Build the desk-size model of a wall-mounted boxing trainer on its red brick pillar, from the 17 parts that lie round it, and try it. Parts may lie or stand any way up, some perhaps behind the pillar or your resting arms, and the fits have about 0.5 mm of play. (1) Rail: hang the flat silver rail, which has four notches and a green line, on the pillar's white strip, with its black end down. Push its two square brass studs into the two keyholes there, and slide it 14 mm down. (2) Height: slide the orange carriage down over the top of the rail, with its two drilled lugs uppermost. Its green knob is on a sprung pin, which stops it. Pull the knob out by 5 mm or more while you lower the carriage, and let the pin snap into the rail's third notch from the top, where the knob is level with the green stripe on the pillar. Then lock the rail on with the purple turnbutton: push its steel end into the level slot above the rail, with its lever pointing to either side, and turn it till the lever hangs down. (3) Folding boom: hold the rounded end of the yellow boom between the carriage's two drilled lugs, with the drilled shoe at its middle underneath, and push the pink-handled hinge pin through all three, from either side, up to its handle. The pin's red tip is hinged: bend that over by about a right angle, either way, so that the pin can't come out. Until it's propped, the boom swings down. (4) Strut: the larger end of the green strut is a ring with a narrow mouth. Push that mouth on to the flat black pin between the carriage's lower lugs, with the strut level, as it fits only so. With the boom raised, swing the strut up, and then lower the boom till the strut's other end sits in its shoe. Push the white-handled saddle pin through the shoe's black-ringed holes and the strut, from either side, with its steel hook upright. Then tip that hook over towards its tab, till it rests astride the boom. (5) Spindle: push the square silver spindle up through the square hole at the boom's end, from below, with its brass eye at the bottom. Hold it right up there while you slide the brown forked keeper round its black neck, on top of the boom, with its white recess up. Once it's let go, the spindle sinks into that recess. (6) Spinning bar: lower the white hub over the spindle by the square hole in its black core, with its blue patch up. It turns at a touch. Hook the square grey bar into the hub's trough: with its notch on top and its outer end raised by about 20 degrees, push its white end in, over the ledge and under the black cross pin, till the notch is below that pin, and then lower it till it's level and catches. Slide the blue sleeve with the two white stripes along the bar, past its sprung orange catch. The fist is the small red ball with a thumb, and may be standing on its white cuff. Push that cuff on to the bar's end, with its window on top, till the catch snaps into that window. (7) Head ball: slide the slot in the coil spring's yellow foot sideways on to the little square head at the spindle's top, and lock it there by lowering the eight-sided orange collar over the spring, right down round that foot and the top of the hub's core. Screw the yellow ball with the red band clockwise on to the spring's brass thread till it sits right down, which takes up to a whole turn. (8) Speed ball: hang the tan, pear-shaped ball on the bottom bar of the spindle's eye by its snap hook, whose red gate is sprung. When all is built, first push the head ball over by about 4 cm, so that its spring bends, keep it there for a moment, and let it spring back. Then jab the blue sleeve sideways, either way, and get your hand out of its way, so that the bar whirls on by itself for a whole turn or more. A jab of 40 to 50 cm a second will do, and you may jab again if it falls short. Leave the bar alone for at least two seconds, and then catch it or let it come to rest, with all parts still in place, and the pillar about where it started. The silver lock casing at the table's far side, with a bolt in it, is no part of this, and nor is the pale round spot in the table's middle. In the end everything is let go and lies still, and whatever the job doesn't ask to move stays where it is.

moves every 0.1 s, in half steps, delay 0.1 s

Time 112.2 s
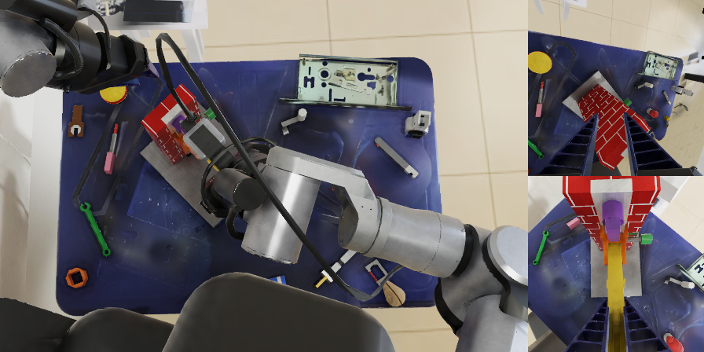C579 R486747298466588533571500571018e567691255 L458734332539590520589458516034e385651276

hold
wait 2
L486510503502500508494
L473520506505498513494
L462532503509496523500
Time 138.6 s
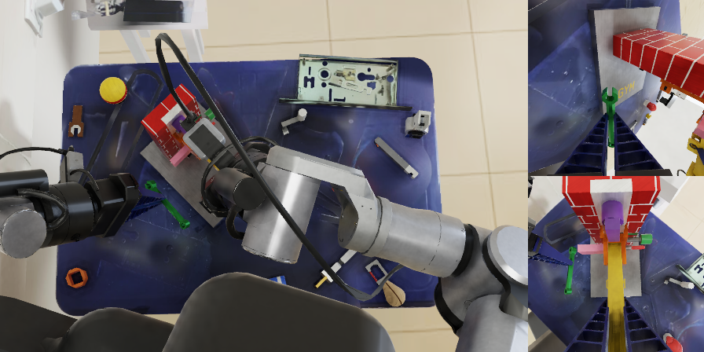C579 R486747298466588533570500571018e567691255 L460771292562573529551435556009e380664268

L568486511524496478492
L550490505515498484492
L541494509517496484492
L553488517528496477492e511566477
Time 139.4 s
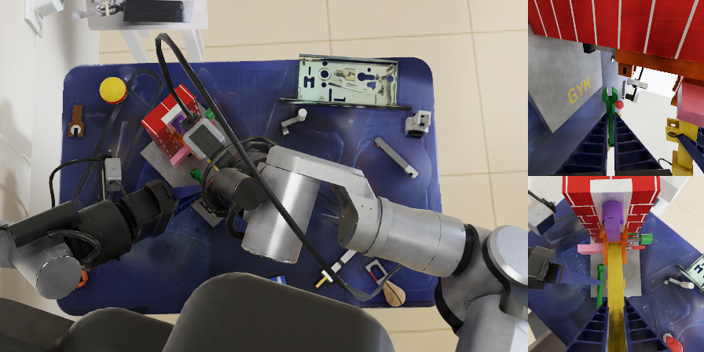C579 R486747298466588533570500571018e567691255 L479767296575543550529410533009e385684264

L516500509517498486492
L521494512525496482492
L515500503516498488492
L508500508517498486492
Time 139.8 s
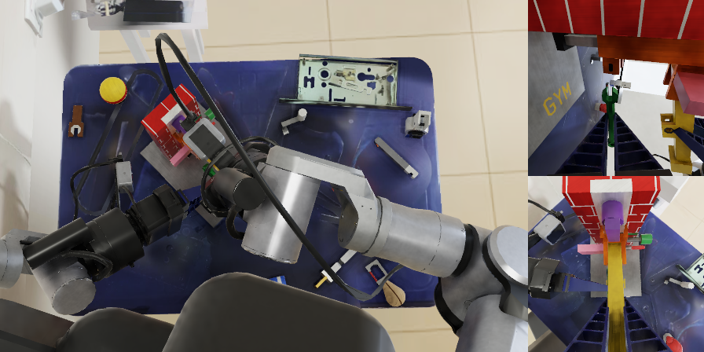C579 R486747298466588533570500571018e567691255 L484766298578526557517404520009e390694261

L511496512522496481492
L507502505515498486492
L500502508510500491492
L498500511511498493492
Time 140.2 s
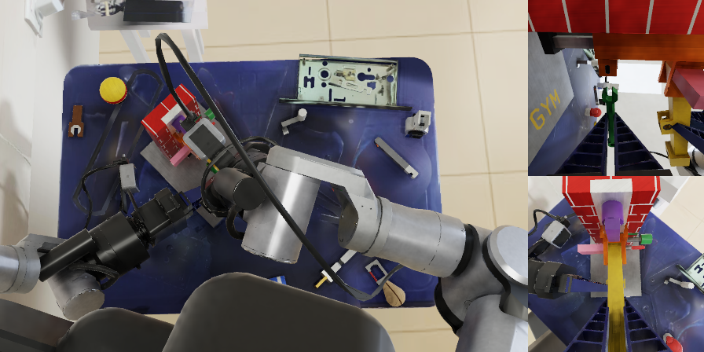C579 R486747298466588533570500571018e567691255 L485765299579510560506401508009e395701259

L499498513510498491492
L498498511510500490492
L496500511509500494492
L499500506
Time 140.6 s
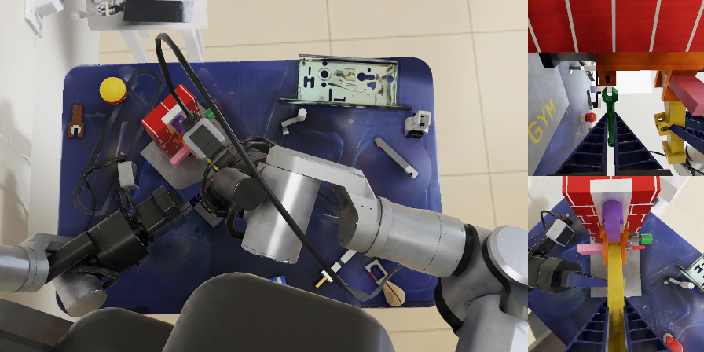C579 R486747298466588533570500571018e567691255 L484765302579501561500400501009e399705258

hold
L504498501
L504498501
L504496501
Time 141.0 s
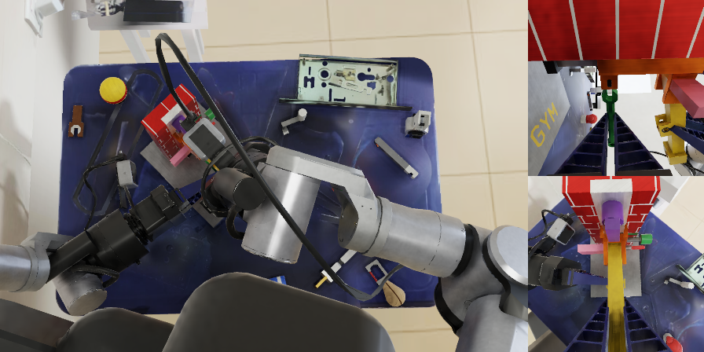C579 R486747298466588533570500571018e567691255 L484766302579500561500400500009e400706258

L504498499
hold
hold
hold
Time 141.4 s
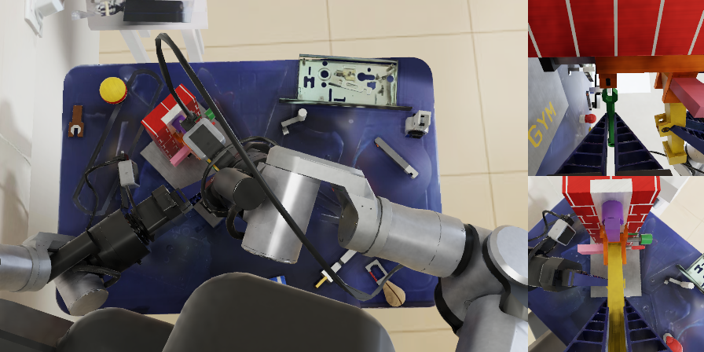C579 R486747298466588533570500571018e567691255 L484765302579500561499400500009e400706258

hold
L497500503
L495500505
L493500506500498500491
L493502506
L493502506
L493500506
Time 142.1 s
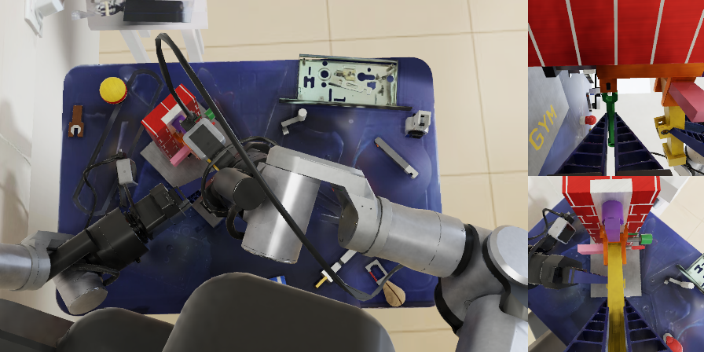C579 R486747298466588533570500571018e567691255 L483765303579499562499400500010e400706258

L493500506
L491500506
L493500506
L493500506
